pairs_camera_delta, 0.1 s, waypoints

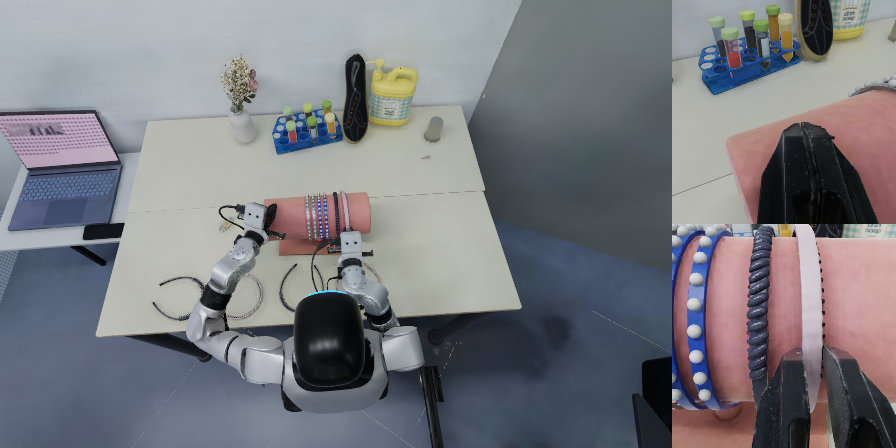R 33 18 986, -7 -75 65, 100 -8 1, 8. L -165 -44 974, 33 -71 62, 94 29 -17, 0. Camera 1057, -2 -45 -89

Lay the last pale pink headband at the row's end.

R: position x=+12 y=+0 z=+0 rotation rx=-0.1 ry=-0.1 rz=+0.0 grip=-8 | L: position x=+0 y=+10 z=+14 rotation rx=-3.0 ry=-0.5 rz=+0.1
